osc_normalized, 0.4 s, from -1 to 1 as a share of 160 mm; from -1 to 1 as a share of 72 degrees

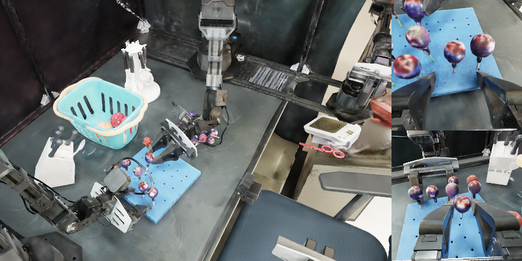R -66 85 78, 42 91 -7, 91 -42 -1, 24. L -88 189 24, -24 -79 -57, -95 31 -2, 63. Camera -426 516 782, 31 -60 -73, -89 -46 1

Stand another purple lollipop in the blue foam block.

[0.004, -0.002, -0.004, -0.023, 0.014, -0.002, 1.00, 0.000, 0.000, 0.006, 0.000, 0.000, 0.000, -1.00]
